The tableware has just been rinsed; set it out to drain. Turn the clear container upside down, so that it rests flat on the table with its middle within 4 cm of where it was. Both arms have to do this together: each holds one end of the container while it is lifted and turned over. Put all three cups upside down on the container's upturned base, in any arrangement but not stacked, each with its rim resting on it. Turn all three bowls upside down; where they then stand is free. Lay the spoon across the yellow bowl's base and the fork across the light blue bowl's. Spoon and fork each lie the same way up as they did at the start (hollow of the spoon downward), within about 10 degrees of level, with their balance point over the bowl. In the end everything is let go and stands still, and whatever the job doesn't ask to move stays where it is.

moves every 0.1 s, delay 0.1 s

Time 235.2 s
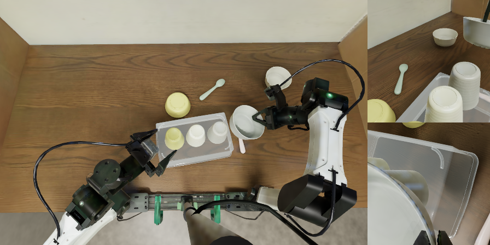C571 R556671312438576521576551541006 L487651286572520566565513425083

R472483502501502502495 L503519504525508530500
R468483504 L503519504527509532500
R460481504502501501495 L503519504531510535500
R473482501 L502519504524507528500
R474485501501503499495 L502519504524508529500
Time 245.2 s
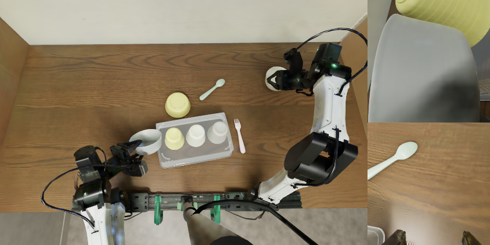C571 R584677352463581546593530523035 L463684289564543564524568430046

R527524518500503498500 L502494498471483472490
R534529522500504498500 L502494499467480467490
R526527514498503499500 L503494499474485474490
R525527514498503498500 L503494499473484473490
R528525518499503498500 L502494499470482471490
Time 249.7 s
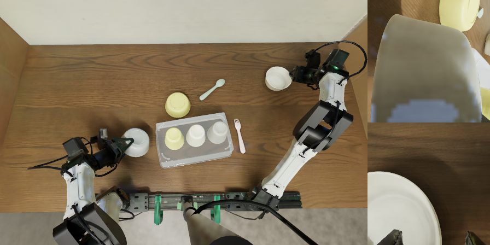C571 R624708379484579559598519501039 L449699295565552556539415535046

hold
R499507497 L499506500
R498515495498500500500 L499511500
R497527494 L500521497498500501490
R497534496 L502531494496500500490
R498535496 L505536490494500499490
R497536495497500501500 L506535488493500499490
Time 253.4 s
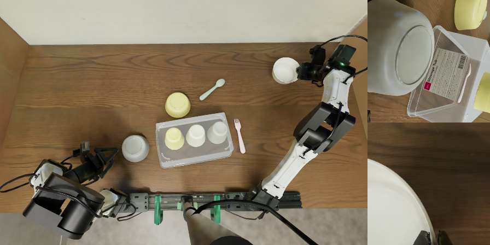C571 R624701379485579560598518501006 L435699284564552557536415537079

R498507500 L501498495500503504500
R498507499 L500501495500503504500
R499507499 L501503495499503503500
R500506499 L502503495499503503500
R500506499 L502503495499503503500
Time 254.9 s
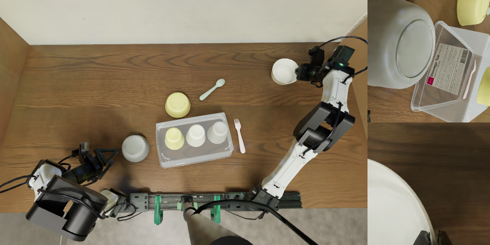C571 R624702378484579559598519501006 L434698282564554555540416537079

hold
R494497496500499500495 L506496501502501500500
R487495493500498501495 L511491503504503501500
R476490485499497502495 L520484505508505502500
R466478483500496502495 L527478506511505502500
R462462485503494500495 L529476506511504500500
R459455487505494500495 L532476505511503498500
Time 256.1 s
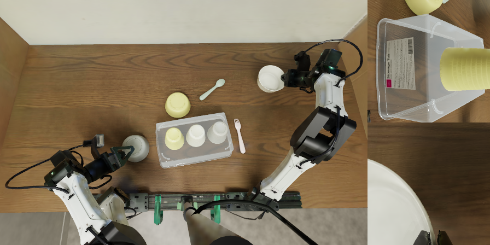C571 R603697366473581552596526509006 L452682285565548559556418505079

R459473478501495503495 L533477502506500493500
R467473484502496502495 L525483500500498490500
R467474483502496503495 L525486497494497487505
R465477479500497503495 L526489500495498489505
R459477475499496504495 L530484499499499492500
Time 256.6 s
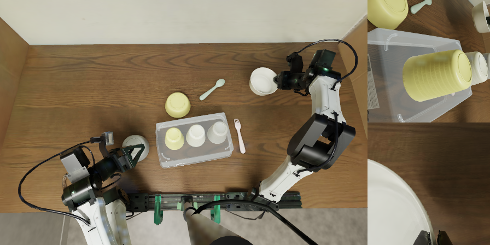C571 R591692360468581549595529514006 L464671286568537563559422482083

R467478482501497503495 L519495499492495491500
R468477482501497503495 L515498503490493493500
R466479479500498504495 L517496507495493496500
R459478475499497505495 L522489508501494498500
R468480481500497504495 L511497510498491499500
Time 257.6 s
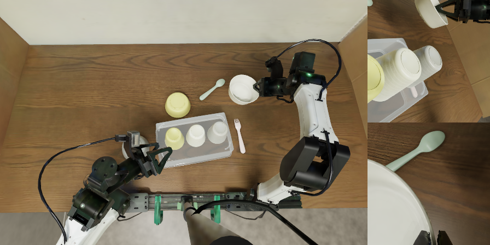C571 R565681347456579542590536524006 L486660283576527559554423466083

R467483476498498504495 L501488514503491500500
R460482473498497505495 L505484511504494500500
R469483479500498504495 L504486509503495499500
R471484478499498504495 L501489508513499508500
R468485476498498505495 L499491507523503518500
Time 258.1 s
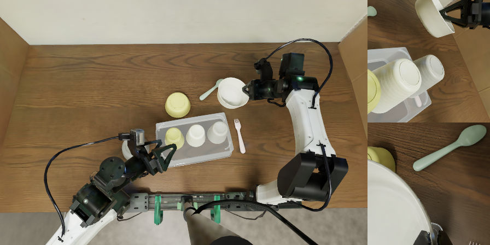C571 R554676341452578539587540528006 L487658286573526563558426465083

R461483473497497505495 L500492506532507526500
R471485478499498504495 L500491506527506522500
R472485477499498504495 L500492505530507524500
R470487475498498504495 L500492505533509527500
R462485472498497505495 L501492505537510531500
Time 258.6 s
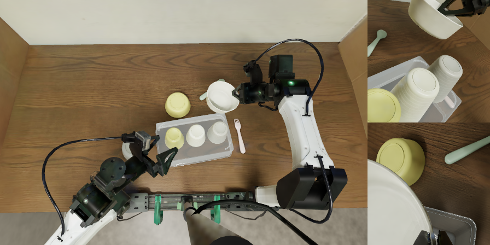C571 R541671334447577534584544532006 L487658286572526565569462439083

R472487477499498504495 L501492505529508524500
R474488476499499504495 L501492505530508525500
R471490474499498503495 L500491505533509527500
R465489471499496503495 L501491505537511530500
R476490479 L501491504529508523500
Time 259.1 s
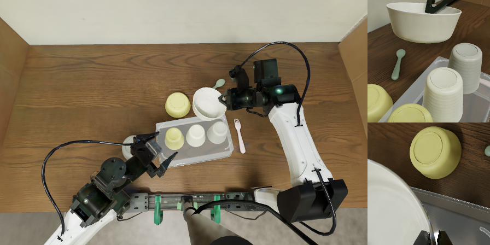C571 R527667325441575529579548538006 L487658286571526565564512424083

R481493481501499501495 L501491504528508523500
R483496481502499500495 L501492504527507522500
R482496481503498499495 L501491504527507522500
R486495484503499499495 L501492504524506519500
R490497487503500499495 L500492505520505516500
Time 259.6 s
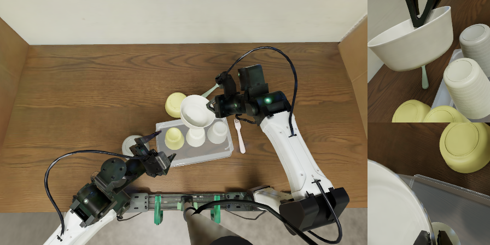C571 R518665319438574525576549543006 L487658286571526565547551428083

R493498489502501499495 L501492504517504513500
R495499490502501498495 L501492504518505514500
R496498491503501498495 L501492504521505516500
R496499492504501498495 L501492504523506519500
R496498492504501499495 L501492504524507520500
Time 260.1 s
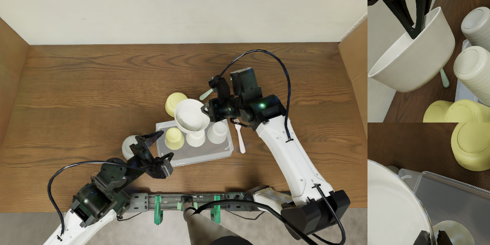C571 R514665316438575525575548545006 L487658286571526565528574439083

R497499491503501499495 L501492504525507520500
R499499493502501499495 L501492504535511529500
R501498495502502499495 L501492504545514539500
R503498497502502499495 L501492504537511531500
R503498497503502499495 L501492504524506519500
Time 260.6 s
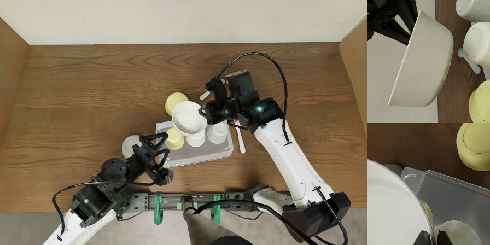C571 R512665314438575524575547546006 L487658286571526565490596473083

R503498497503502499495 L501492503512502509500
R503498497502502499495 L501493503506501504500
R502498497 L501492504504500501500
R501500499 L501492504
R501501499 L501494503
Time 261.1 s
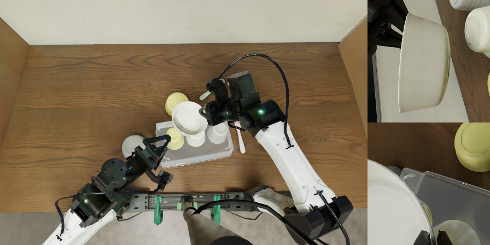C571 R513664314439575527576546546006 L487657286572525565481597484083

L500496502
L500498501
hold
hold
hold
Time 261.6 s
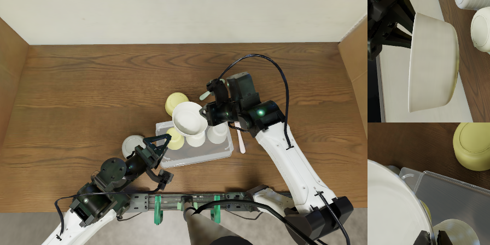C571 R513664314439575527576545546006 L487656287572525565481597484083

hold
L503503507502500500500
L507506513505501501500
L513516521506502503500
L518530525506504506500
L522538524502504508500
L524538520499504508500
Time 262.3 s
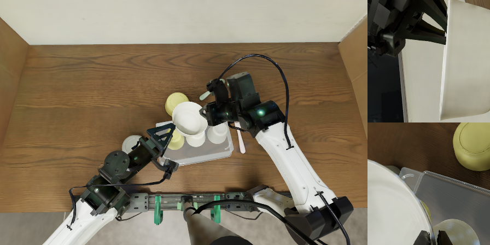C571 R513664314439575527576545546006 L493653297572514568484599497083

L520531514498503506500
L516526509497502505500
R498500498 L509520502497502504500
R498500498 L504515498498502503500
L501509496500502502460
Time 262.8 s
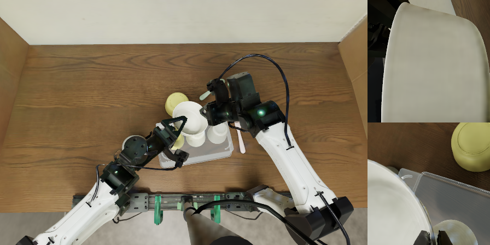C571 R513664314439575528577545546006 L499660303572519567480598494083

L501508495500502502460
L501509496500501502460
R500502500 L501506496500502501460
L501506496500501501460
L501506496500501501460
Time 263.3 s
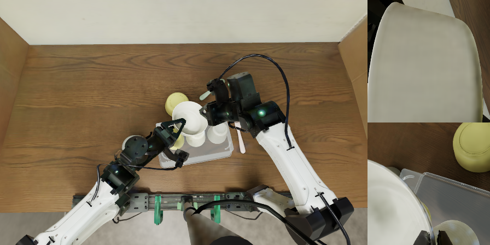C571 R513664314439574528576545546006 L499661303571520567479598494047

L501505496499501501460
L501505497
L501504498
L501504498
R499501500500500500531 L501504498
R499500500500500500531 L501503498
R500500501500500500519 L500502499
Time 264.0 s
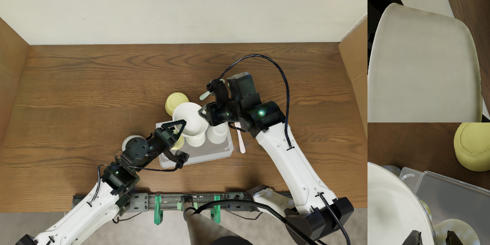C571 R513664313439574527576546546035 L499662302572521566478597494047

L499498502
L498498502
L498498502
R505494499 L499498502
R508488498 L499498501
R514474495 L499498501
R518458497504500501500 L499498501
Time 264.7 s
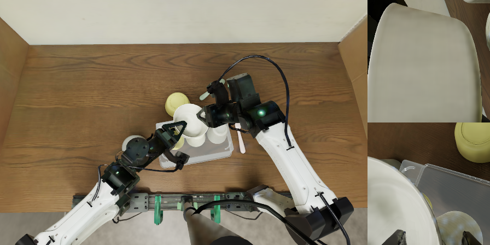C571 R515665310440577522577547544035 L500662302573521566478597494047

R519452500507500502500 L500498501
R525454498508500501500 L495499499499499499490
R530459495507500500500 L491499497498499498490
R525466497508500500500 L491498498498499498490
R525483498508500499500 L486500504494498495490
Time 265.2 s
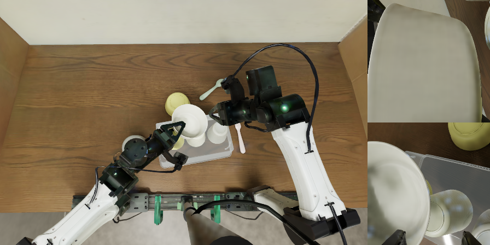C571 R524652309442578524579547540035 L498661301572520566478597494046

R529501497506501496500 L481503510489496493490
R530509496504502495500 L481502511488496492490
R530520494502503493505 L483502512487497490490
R530527495501503491505 L483503514486498489490
R532530496502504490500 L482505517485498489490
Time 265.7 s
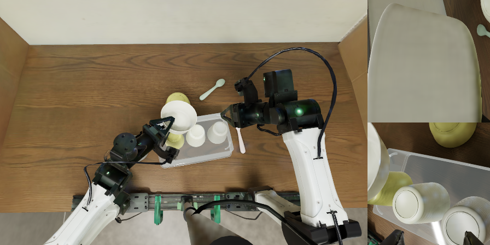C571 R534658307446580526582543537039 L488663307568523570487597480046

R533531498503505489500 L482509518485499490490
R534532498503505488500 L482512519485500491490
R534532498502505488500 L483511520486500491490
R534533498502506487505 L483510520487500491490
R533534498502506487505 L483509521488500491490
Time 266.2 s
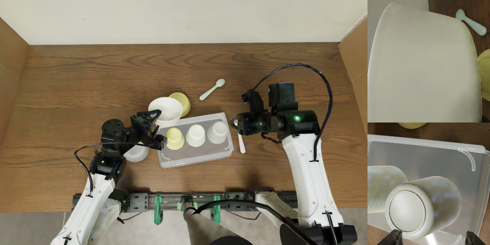C571 R544672306457586528589535531042 L477674315565534568496590458046

R533534497502506487500 L482508522490500492490
R533535497501506486500 L482510522490500493490
R533535497501506486500 L482512522490500494490
R533536497501506486500 L481512523491500494490
R532537496501507486505 L481514523491500495490
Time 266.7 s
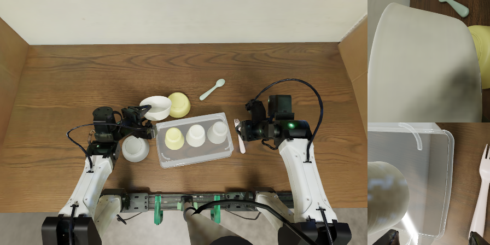C571 R554688306470591530594523524044 L467683323564542564506581442046

R530538495500507485505 L480517522491500496490
R528536495500507486500 L481517521492501497490
R523524496500506489500 L487509516496502498490
R519521497500506490500 L490508514497502498490
R515521499501505490500 L490507514497502498490
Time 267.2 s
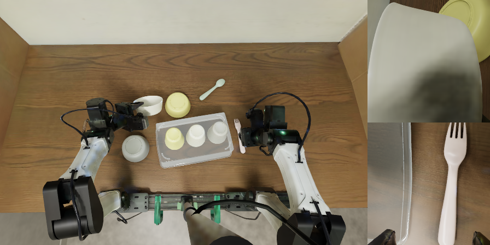C571 R560702304483593532598512519048 L460692329564548560510572432046

R513523497500506491500 L488510514496501498490
R511521496499505492500 L490509513497501499490
R508517497499505493500 L492506511498501499490
R507513498499504494500 L494503510
R507510498499503495500 L494502509500501499490
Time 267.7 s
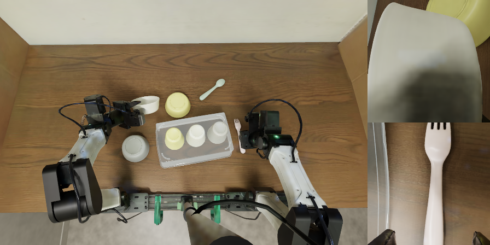C571 R562709304490594532599506515048 L456697332564552557511567427046

R507509499499503495500 L495502508499501499490
R506508500500502496500 L495503508
R506508499500502496500 L495503508500501499490
R505508499500502496500 L495503508499501499490
R505505499500502496500 L496500508485489486490
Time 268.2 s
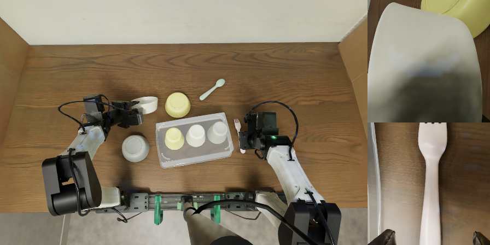C571 R563712304492594532599504513048 L454700333563554556511565425046

R505503499500502497500 L498498507471477473490
R505502500500502497500 L499497506458467461490
R505502500500502497500 L499497505451461455490
R505501500500502497500 L499497505448458453490
R505501500500501497500 L499497505447457452490
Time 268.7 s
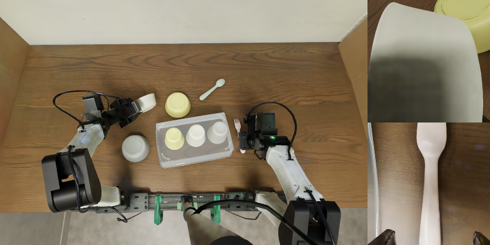C571 R563713304493595532599503512048 L453700334563554556557516419046

R504501500 L499497505446456451490
R503501500 L499497505445456451490
L499497505445456451490
L499497506445456451490
L499497507446455451490
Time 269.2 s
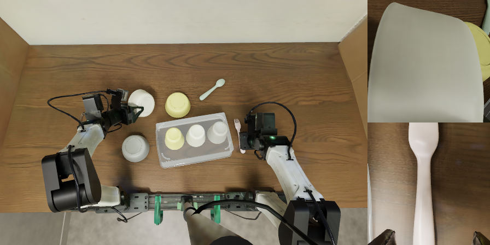C571 R564713304495595532599501512048 L454701333563554555574438475046

L499497506446455451490
L498497506461468464490
L498498505476480477490
L499498505488490488490
L499498505494495493490
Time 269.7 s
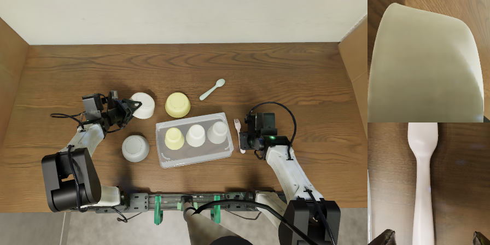C571 R564713304495595532599501512048 L454700334563554555543416533046

L499498505497498496490
L499498505499499497490
L499498505
L499498504
L499498503
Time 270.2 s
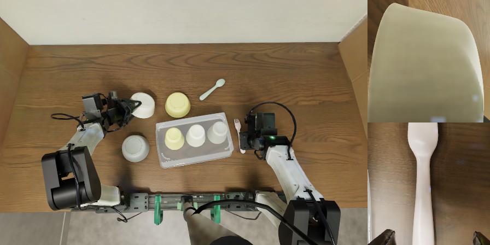C571 R564713304495595532599501512048 L453700334564553555539415537046

L499498502
hold
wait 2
R500502499
R500505498
R500505498
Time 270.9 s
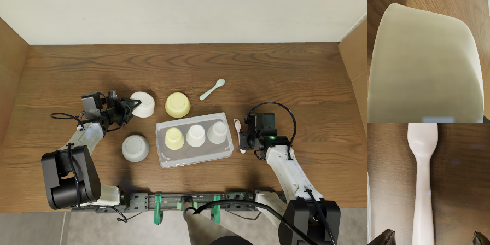C571 R564714304495595532599501512048 L453700335564553555539415536046

R501506497
R501507498
R501507497
R501507497498499500500
R501507497
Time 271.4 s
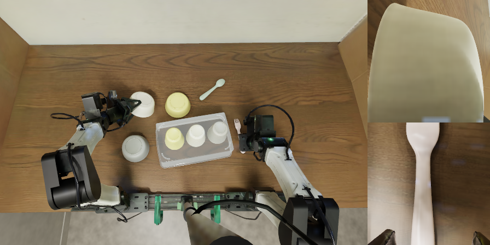C571 R564717302495595531599501512048 L453700335564553555539415536046

R501506498
R501507498
R501508499
R501507499
R501507498
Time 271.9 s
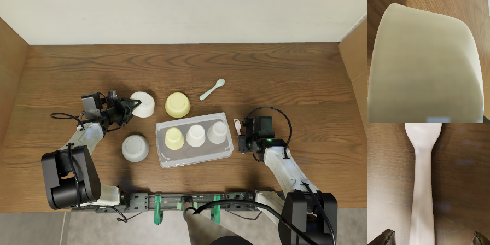C571 R564720302495595531599501513048 L453700335564553555539415536046

R501507499
R501507499
R501508499
R501508499
R501507499
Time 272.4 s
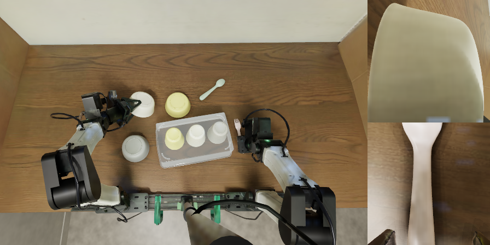C571 R564723302495595531599500513048 L453700335564553555539415535046

R501507499
R501507499
R501507499
R501507499
R501507499
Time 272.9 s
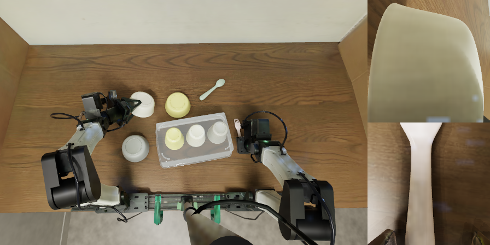C571 R564726302495595531599500513048 L453700335564553555539415535046

R501507499
R500500500500500500500
R500500500500500500500
hold
hold
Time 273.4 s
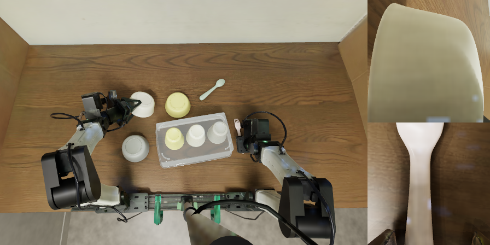C571 R564726304495594533599500513048 L453700335564553555539415535046

R500501499500500500480
R500501499500500500480
R500501499499500500484
R500501499499500500493
R500502499499500500492
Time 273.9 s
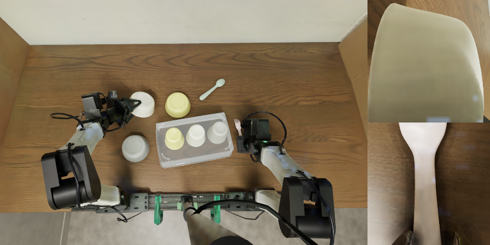C571 R564726304496594533599500513023 L453700335564553555539415535046

R499502499499500501494
R499502498499500501480
R498502498499500501482
R498503498499500501484
R498503498499500501484
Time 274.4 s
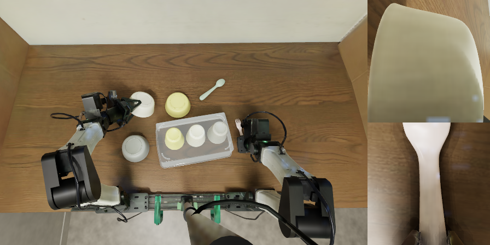C571 R565726304497594534599499513017 L453700335564553555539415535046

R498498498499500501484
R498493498
R499480499
R499467502
R500453511505500501490
R500444520508500501490
R500455521509500500490
